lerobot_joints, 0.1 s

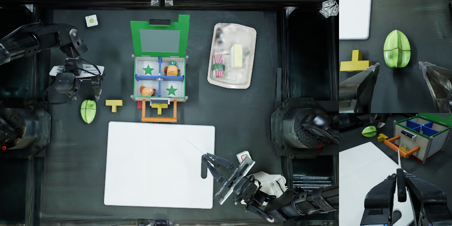R joints 53 12 46 -80 81 145, -89 -138 119, 63 75 -22, 77 -63 4, 10. L joints 48 12 32 -28 82 150, 99 243 52, -71 0 -70, 0 100 0, 61. Camera -4 -6 856, 7 -2 -100, 0 -100 2
{"right_j1.pos": 52.5, "right_j2.pos": 11.6, "right_j3.pos": 45.5, "right_j4.pos": -80.3, "right_j5.pos": 81.2, "right_j6.pos": 145.4, "right_grip.pos": 16, "left_j1.pos": 48.3, "left_j2.pos": 12.4, "left_j3.pos": 32.3, "left_j4.pos": -28.3, "left_j5.pos": 82.1, "left_j6.pos": 150.2, "left_grip.pos": 98}

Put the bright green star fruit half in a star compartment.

{"right_j1.pos": 52.5, "right_j2.pos": 11.6, "right_j3.pos": 45.5, "right_j4.pos": -80.3, "right_j5.pos": 81.2, "right_j6.pos": 145.4, "right_grip.pos": 0, "left_j1.pos": 46.0, "left_j2.pos": 13.9, "left_j3.pos": 35.7, "left_j4.pos": -29.7, "left_j5.pos": 76.9, "left_j6.pos": 151.5, "left_grip.pos": 99}
